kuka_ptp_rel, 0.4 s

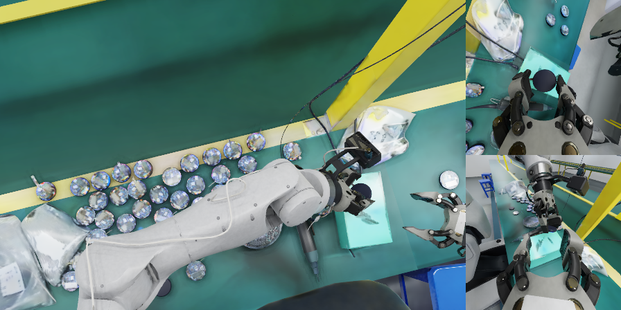R joints -53 11 -4 -103 -60 -15 -67, 222 -315 219, 48 86 -14, 88 -48 7, 60. L joints 26 -91 -3 -78 10 6 -43, 282 -248 155, -10 -69 -72, -85 -32 42, 46. Camera 235 35 1176, 18 -5 -98, -24 -97 0

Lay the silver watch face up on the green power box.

R: PTP_REL {A1 -0.49, A2 0.75, A3 -0.11, A4 2.04, A5 -0.06, A6 -2.13, A7 -1.75}
R: GRIP(60.4)
L: PTP_REL {A1 -4.52, A2 -7.30, A3 5.20, A4 2.40, A5 8.70, A6 5.06, A7 -6.74}
L: GRIP(29.3)
